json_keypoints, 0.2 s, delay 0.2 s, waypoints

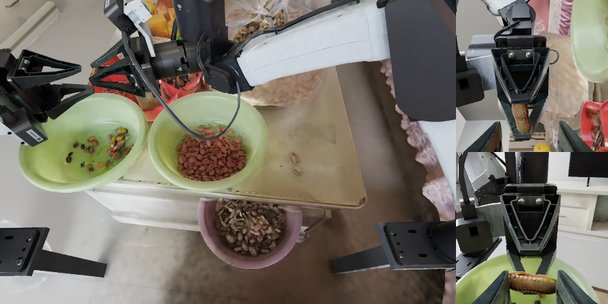R 241 183 192, -25 97 -3, 97 25 -1, 34. L 230 218 185, 22 -98 -1, -1 0 -100, 41. Camera -68 -20 437, 53 -2 -85, -2 -100 1
{"right": {"points": [271.1, 66.7, 195.0, 215.1, 176.2, 192.2, 267.4, 189.6, 191.5]}, "left": {"points": [203.6, 335.3, 185.7, 229.9, 218.4, 154.8, 230.3, 218.1, 215.3]}}

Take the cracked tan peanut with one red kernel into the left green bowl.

{"right": {"points": [267.4, 71.6, 185.3, 214.5, 182.3, 182.7, 264.6, 194.3, 181.8]}, "left": {"points": [207.6, 324.3, 183.5, 235.5, 207.6, 152.8, 236.1, 207.6, 213.7]}}
